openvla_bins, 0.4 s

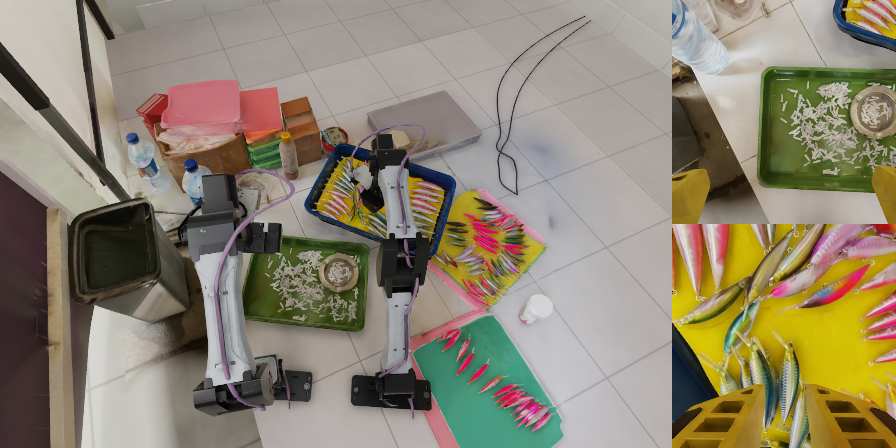R 118 -63 1032, -3 33 94, 69 -67 26, 24. L -190 26 775, 0 5 100, 100 6 0, 94. Camera 994, 1 -50 -87

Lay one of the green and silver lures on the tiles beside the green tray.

128 129 131 127 128 128 68 128 128 128 128 128 128 255
